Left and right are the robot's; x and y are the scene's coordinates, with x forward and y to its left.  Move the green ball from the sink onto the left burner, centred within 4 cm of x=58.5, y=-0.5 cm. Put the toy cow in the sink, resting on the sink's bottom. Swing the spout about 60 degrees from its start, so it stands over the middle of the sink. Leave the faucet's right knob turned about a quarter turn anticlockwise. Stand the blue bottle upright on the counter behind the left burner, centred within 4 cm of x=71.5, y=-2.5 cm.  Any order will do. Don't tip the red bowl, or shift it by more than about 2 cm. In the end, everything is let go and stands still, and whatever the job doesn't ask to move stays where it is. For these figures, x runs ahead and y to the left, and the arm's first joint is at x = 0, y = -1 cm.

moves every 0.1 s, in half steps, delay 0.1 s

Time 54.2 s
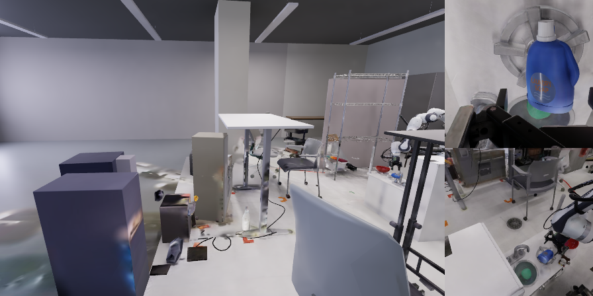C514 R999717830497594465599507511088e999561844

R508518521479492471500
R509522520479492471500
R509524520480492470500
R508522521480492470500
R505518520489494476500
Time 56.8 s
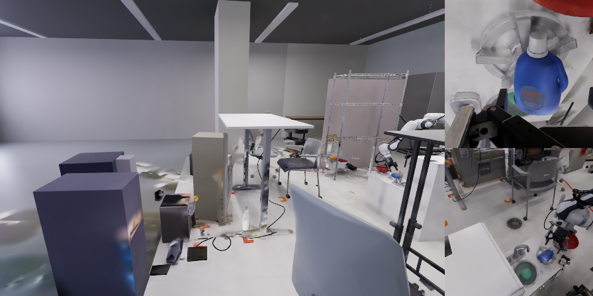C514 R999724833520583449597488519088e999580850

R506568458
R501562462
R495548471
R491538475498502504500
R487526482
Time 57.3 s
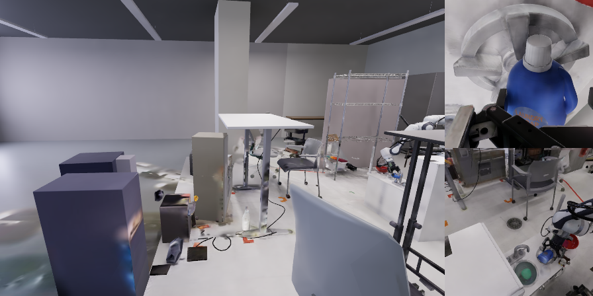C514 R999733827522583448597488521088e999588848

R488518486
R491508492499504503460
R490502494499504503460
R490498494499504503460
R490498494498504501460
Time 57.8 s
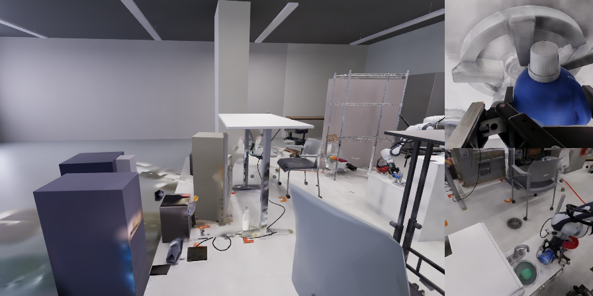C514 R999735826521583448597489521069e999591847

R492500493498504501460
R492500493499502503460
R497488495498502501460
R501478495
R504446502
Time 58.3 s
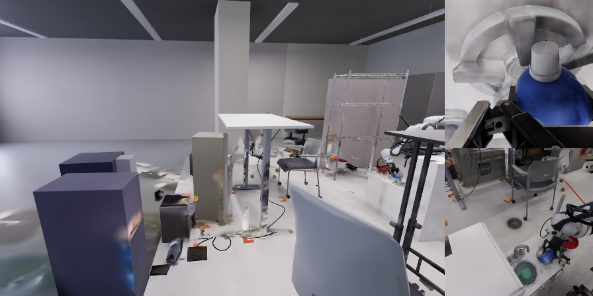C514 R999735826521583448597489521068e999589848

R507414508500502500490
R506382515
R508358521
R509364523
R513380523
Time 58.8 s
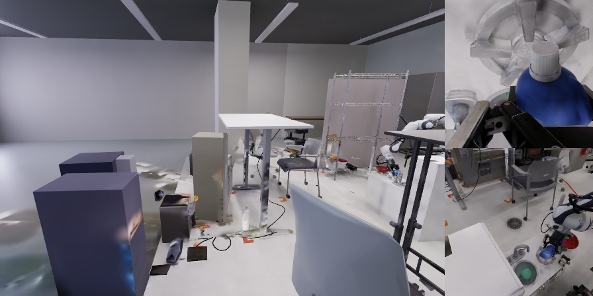C514 R999721829520584449597489520068e999578849

R522416515
R532450507
R535472501
R532484500
R526486501
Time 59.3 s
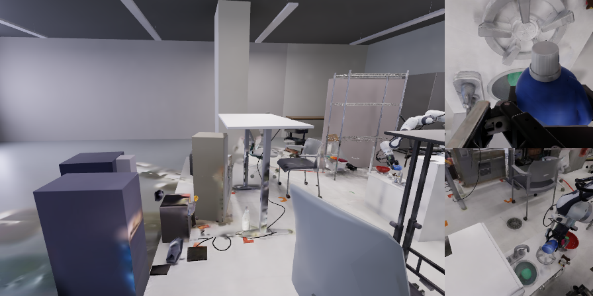C514 R999712830520583449597488519068e999567850

R520484502
R517484502
R514488501
R513494499
R508500498
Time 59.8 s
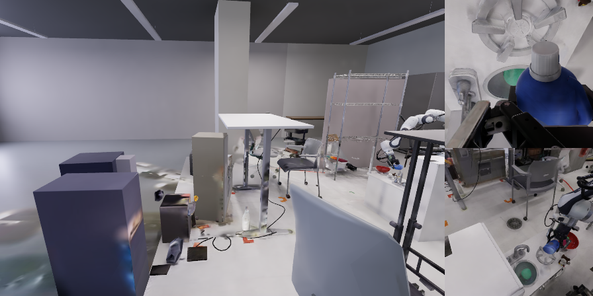C514 R999710831520583448597488520068e999564851

R503504498
R499506498
R497506499
R495504499
R495504499
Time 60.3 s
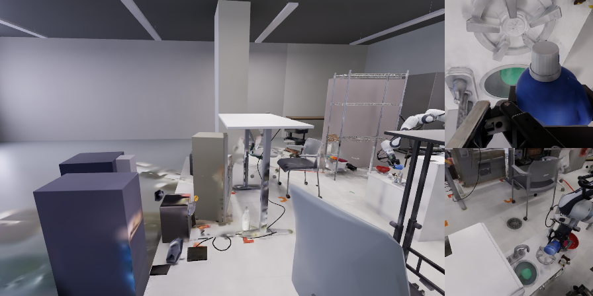C514 R999710831521583448597488520068e999563851

R495504499
R496504498
R496504498
R496504498
R496504498
R495504496498502501490e500504500
R493504495500508500490e500504500
R491504492498514497490e500506500
R489504485498524492490e499508498
R489504481496534486490e499510498
R484506477498544480490e500510496
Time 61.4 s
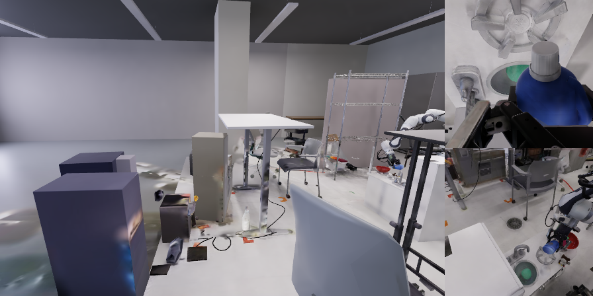C514 R999709828517581444599488511068e999563851

R480506473498554476490e499512494
R475506468496562472490e499514491
R471506466493570467490e498516489
R468506465492574463490e498518489
R465508467489580458490e498518489
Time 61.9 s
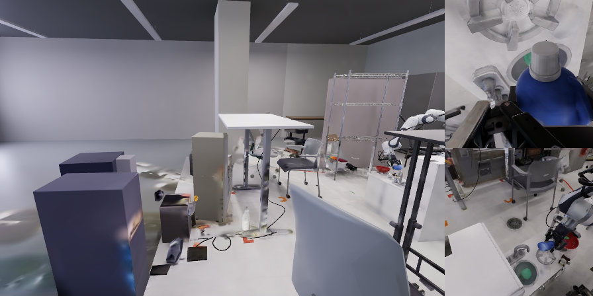C514 R999709822506576436593473476068e999564850

R460506470487584454490e499520487
R455506470484590452490e499522487
R452508472480592449490e498522485
R449508476477594444490e498524485
R448510482473596442490e499526482
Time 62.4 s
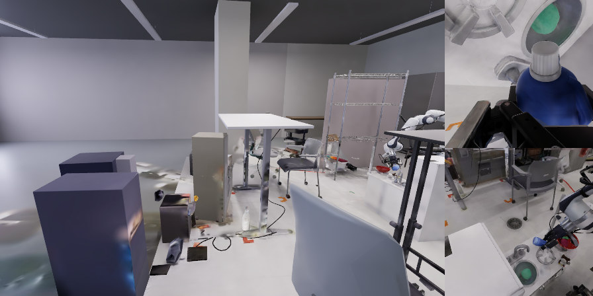C514 R999708816487568428556445438068e999566848

R445510485470598439490e499526482
R446510490464600438490e499528482
R446512494459600436490e499528482
R447512500454598436490e501528481
R447514505451598436490e501530481
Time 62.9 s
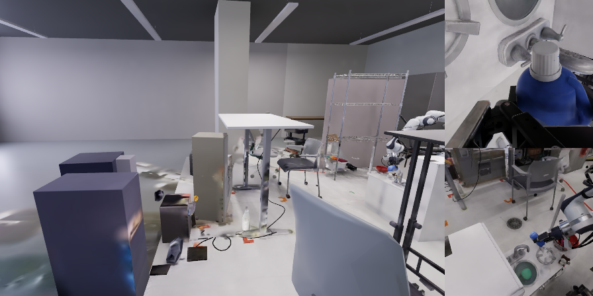C514 R997708813464559428489421440068e999569846

R449516508448596438490e500528479
R451516512444594438490e500528479
R454516517440594440490e500528479
R456518520438592444490e501528481
R460520523436588445490e501528481
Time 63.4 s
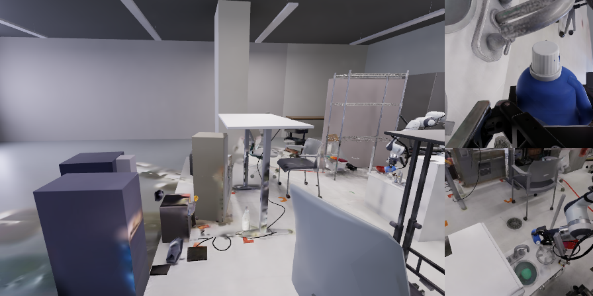C514 R988709816441552438438422494068e999572844

R466520524434586450490e502528480
R469522527434582453490e502526480
R473522529434580457490e502526480
R476522530433576460490e503524482
R480522530435572463490e502524483
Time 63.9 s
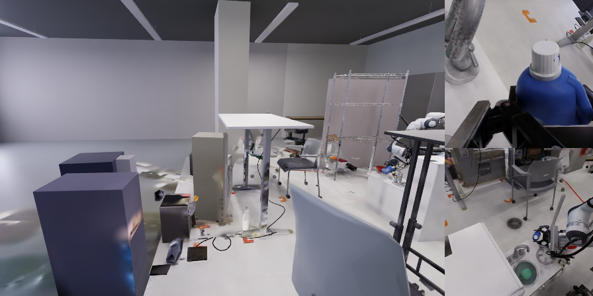C514 R983712821425548454434451556068e999575842

R482520529438566469490e503522485
R485520527440562472490e503522485
R486520524445558476490e503522485
R490520522449552479490e503520485
R490518519455546482490e503520485
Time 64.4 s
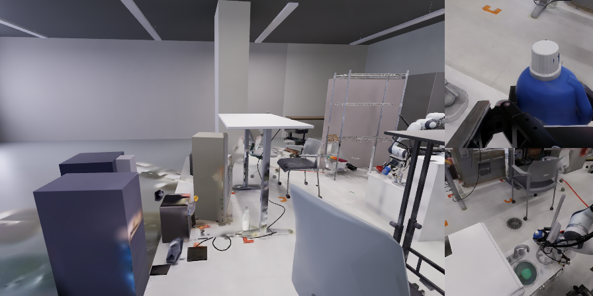C514 R981714827417547470459485590068e999577841

R491516517460538486490e504518486
R492514514465532488490e502516487
R493512511472524491490e503514489
R492510507480518493490e501514490
R493508504485510495490e501512490
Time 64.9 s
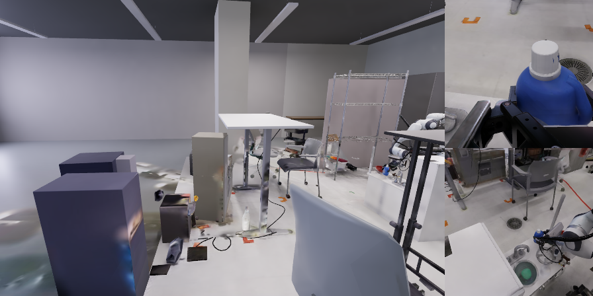C514 R981716830415547478477504597068e999578840

R493506500489506497490
R493506500492504498490
R493506500494502497490
R493506500495502499490
R494504497
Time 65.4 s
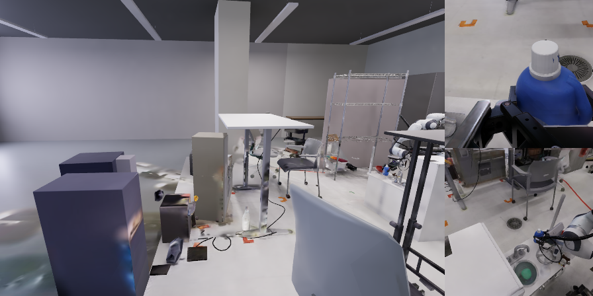C514 R981716830415547478479507598068e999579839

R496504498
hold
hold
hold
hold
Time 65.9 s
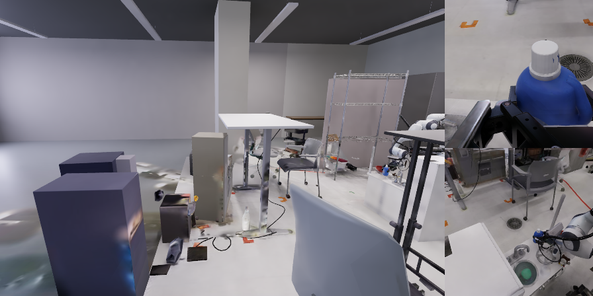C514 R980717830415547478479508597068e999581838

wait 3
R498518501
R497534499
R496546500
R495548499e519566528
R495544499e521564532
R493536500
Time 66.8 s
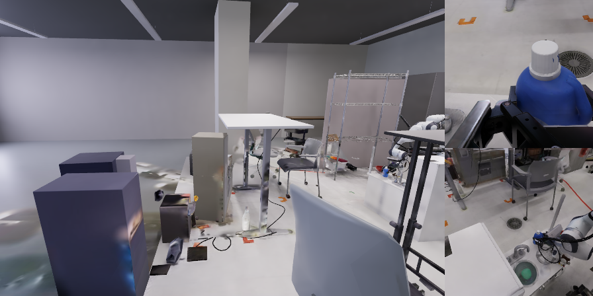C514 R981723829415549478480510598068e999586839

R491526508
R492522507503498505490
R493520500503496505490e518540527
R496518498504496502490e516536528
R497516499504496502490
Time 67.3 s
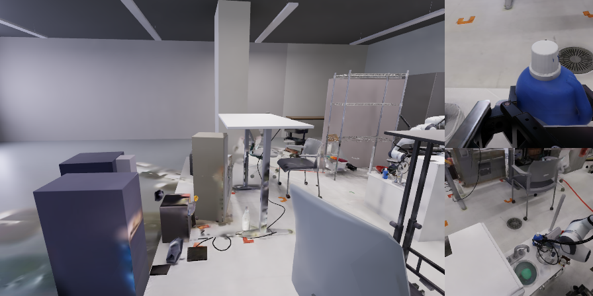C514 R981728829415548478481511598068e999593841

R496510505504496502520
R496506505505496504520
R498506501505496501520
R499504498504496502514
R499500498504496502500
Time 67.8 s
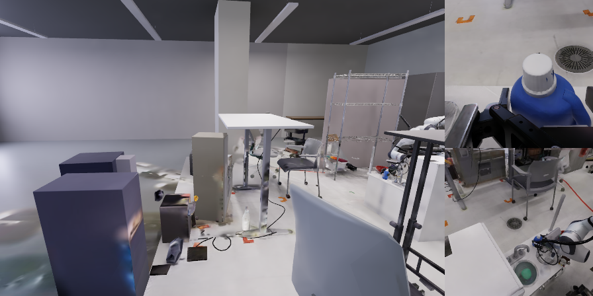C514 R981729830415548479481511598088e999595843

R498498497504496502500
hold
hold
hold
hold
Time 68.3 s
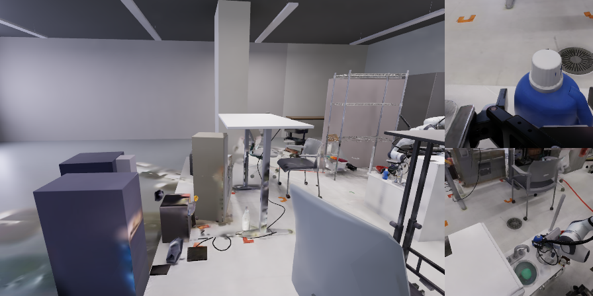C514 R980729830415548478480509598087e999596844

hold
hold
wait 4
R516468504502498492500
R533434509503498482500
R540398518507498475500
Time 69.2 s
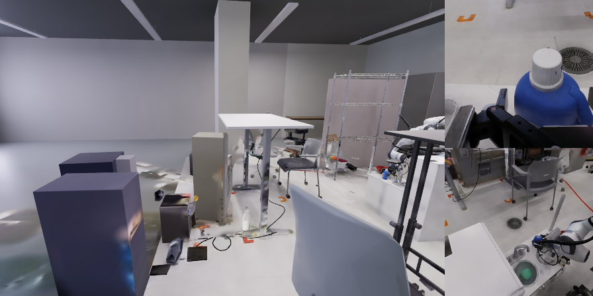C514 R981729830416549478479508597087e999591845

R545368527506498471500
R547350538508500465500
R552348542509502463500
R549384529506502474500
R546424515502502483500
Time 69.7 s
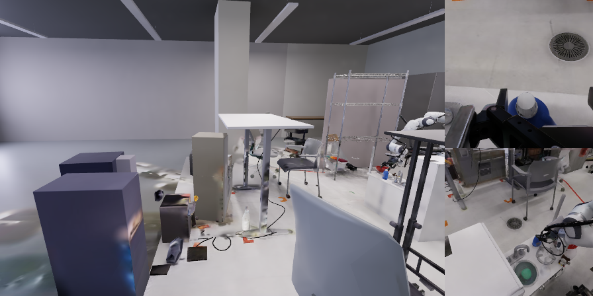C514 R982708836426565481480505598087e999571848

R544464505497502490500
R542488501496504493500
R533494502495504496500
R525490504496504498500
R516486504
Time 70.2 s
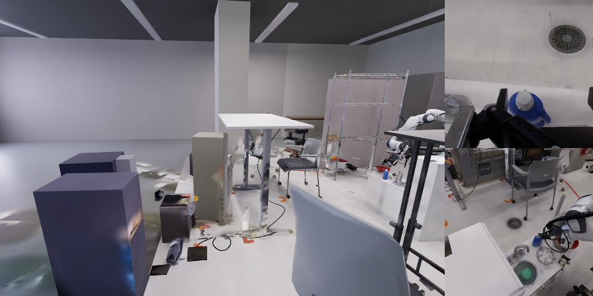C514 R987705836429568481479506598087e999562849

R513486502
R509492499
R508498498
R503504498
R500506500
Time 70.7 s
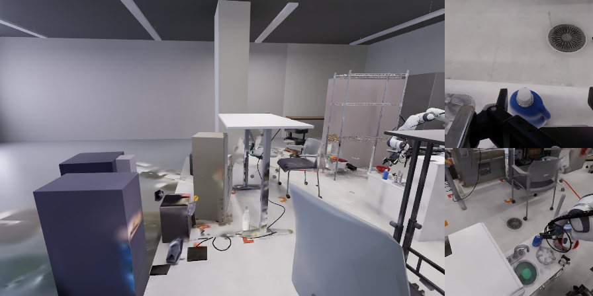C514 R988703836429568481481507598087e999559850

R497506502
R497504502
R497504502
R496504500
R497504499
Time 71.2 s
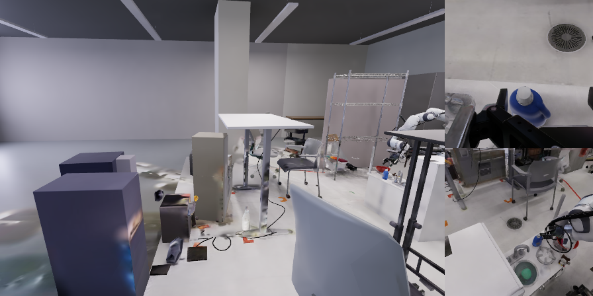C514 R989703836429567481481507598087e999559849

R496504498
R496504498
R498504497500498500500e499506498
R501508495504492500500e499508498
R507512489512482500500e499508498
R517518481519468501500e499510498
R527526475528454500500e500512500
R538534469535442501500e499514503
R547538466540432502500e500516504
R556540461546422504500e500516504
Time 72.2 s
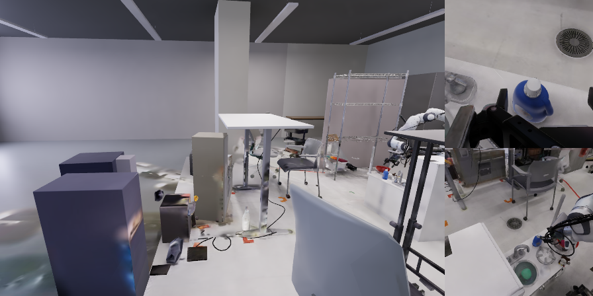C514 R992706833433570474458493591087e999560848

R561542458550412506500e501516506
R566542455552404510500e501514506
R569542456554396513500e501516509
R570540457556390516500e501516509
R571540459557384523500e501516509
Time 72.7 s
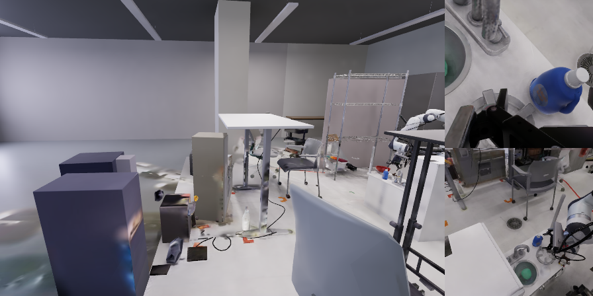C514 R999714824447576462418466547087e999563848

R569538460557378527500e502516511
R567536464555374531500e503516512
R563536466552370535500e503518512
R558532469550368538500e504518514
R554530469547366542500e502518515
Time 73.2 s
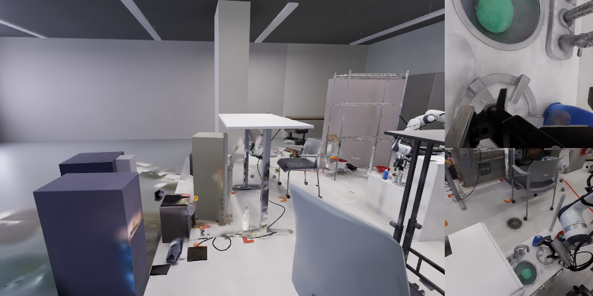C514 R999721817467582454422449465087e999566847

R548526470542364545500e503518517
R539522468540364549500e503516517
R533518469536366551500e504516519
R526514469533368553500e504516519
R520512467528370553500e504516519
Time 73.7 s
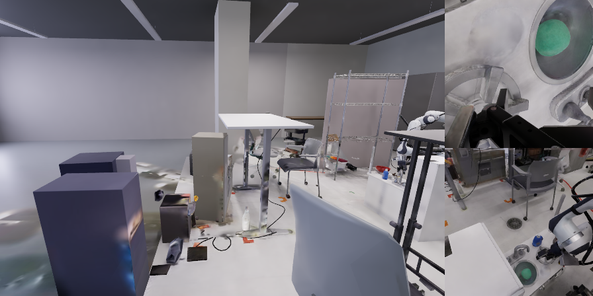C514 R999726810483587454492452413087e999569846

R514508464524374553500e504516519
R509504463521380553500e504516519
R504502463517386553500e505514520
R501498462516394551500e505514520
R498496464512402549500e505512520
